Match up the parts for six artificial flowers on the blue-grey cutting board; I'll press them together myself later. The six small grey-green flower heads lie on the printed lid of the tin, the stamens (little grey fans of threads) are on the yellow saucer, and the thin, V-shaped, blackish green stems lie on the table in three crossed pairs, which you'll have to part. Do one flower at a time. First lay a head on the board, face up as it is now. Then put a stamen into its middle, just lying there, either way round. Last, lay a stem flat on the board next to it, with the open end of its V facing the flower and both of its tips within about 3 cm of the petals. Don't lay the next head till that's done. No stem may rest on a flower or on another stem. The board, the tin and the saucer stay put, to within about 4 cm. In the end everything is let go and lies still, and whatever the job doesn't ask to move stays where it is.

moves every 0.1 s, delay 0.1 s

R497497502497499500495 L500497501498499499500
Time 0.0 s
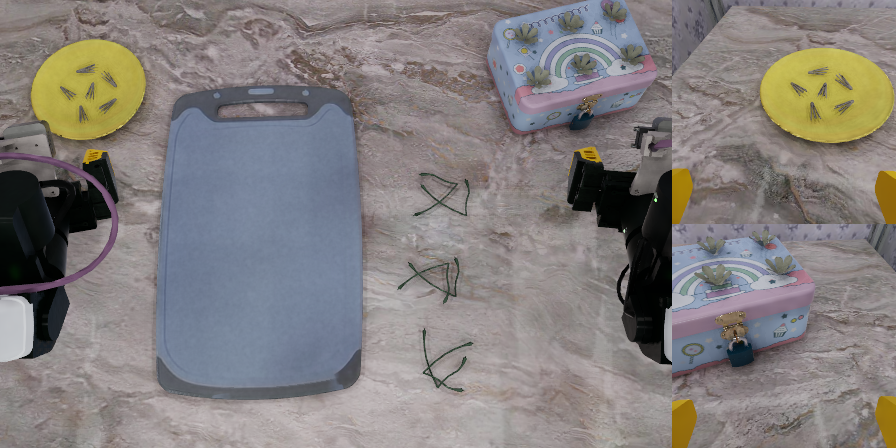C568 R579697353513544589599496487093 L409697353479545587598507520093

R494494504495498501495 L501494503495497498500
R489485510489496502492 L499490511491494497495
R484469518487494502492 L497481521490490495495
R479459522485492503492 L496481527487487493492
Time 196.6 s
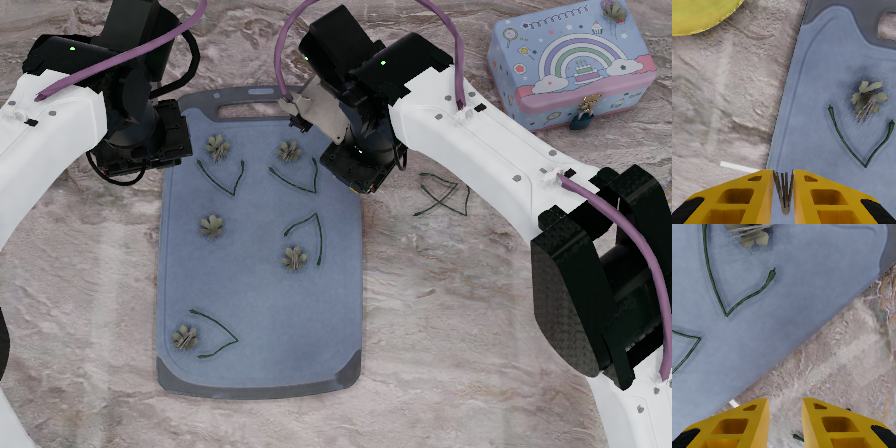C568 R503701352490599514559495581017 L441695352496598520598500520010

R541484486492497498500 L520504481502515500500
R542485486491496497500 L520505485503515499500
R542487484491495497500 L519509485503515500500
R545488484491495496500 L519513480502516500500
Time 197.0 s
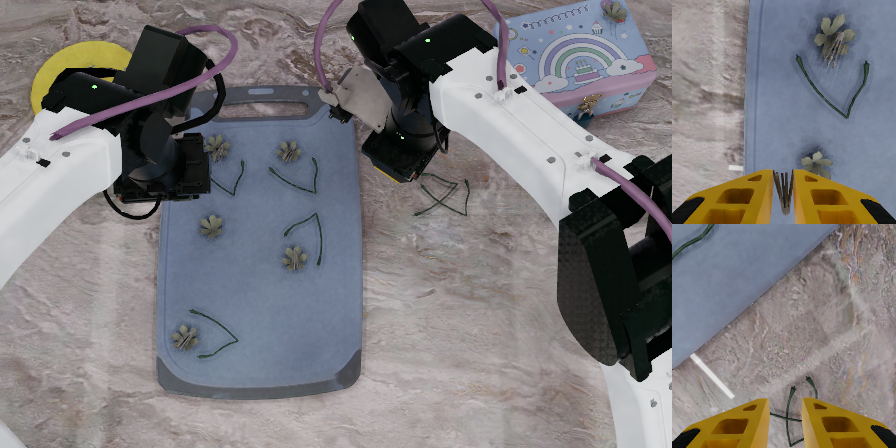C568 R514701355494599511557495582017 L448696344499598521600500505010

R540488484492497497500 L517510486502513500500
R535492483492498497500 L513511495503511499500
R528495481492497497500 L508512501503509499500
R526497480492497497500 L505515502502508500500
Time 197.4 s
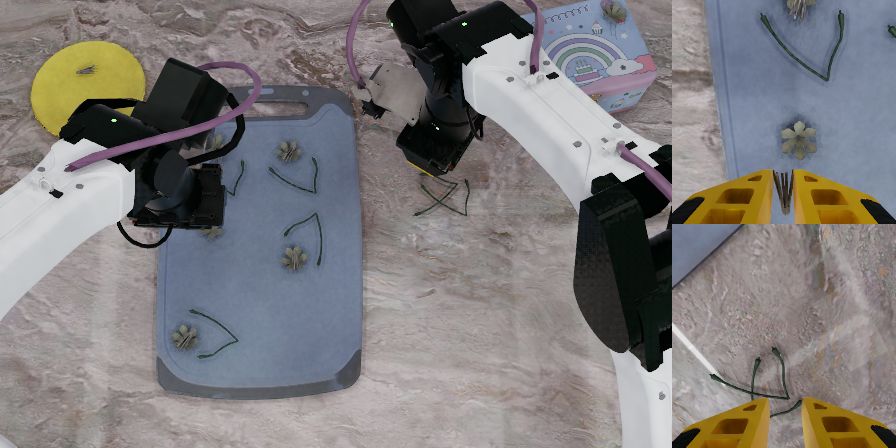C568 R524702357496600508554496584017 L452698338501598520600500495010

R525499480492498497500 L505514502502508500500
R523499480492499498500 L505512502502507500500
R517500480493500498500 L504510502501506500500
R513501481493500498500 L503508502501505500500
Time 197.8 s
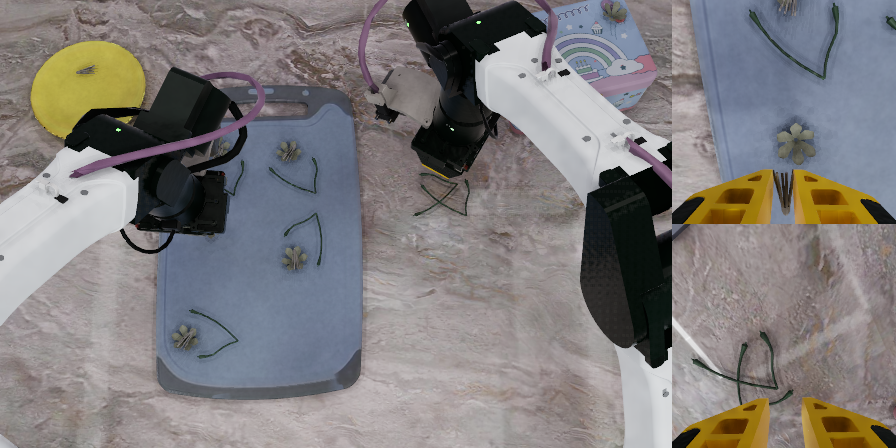C568 R528704357498600505552497586017 L453700338502598521600500491010

R510502481494500498500 L503508502501504500500
R509503482494500498500 L502508502501504500500
R509506482494500497500 L502508502501504500500
R508505483494500497500 L502507501
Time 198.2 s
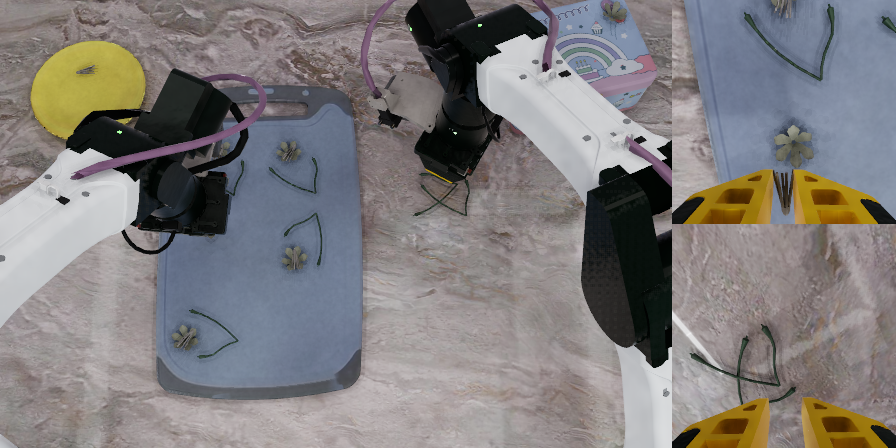C568 R528705356498600504551497586017 L453701338503598522599500489010

R508505483494500498500 L501505501
R508504484494500498500 L501504501
R508504484494500498500 L500504500
R507504484494500498500 L500503499
